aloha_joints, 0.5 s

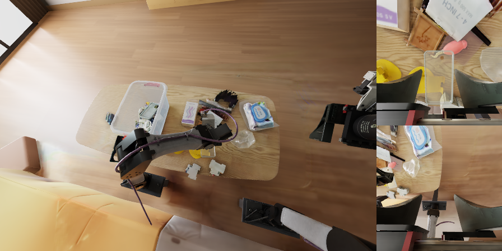R joints -11 86 110 -88 -5 -10, 272 -350 315, 46 1 -89, 1 -100 -1, 87. L joints -53 112 77 -40 -28 -62, 279 21 45, 51 10 -85, 21 -98 1, 87. Camera 54 -2 728, 38 19 -90, 23 -97 -11
[-0.931, 1.957, 1.336, -0.691, -0.488, -1.079, 1.00, -0.185, 1.496, 1.928, -1.540, -0.095, -0.173, 1.00]

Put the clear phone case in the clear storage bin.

[-0.931, 1.957, 1.334, -0.691, -0.489, -1.079, 0.40, -0.185, 1.496, 1.928, -1.540, -0.095, -0.173, 1.00]
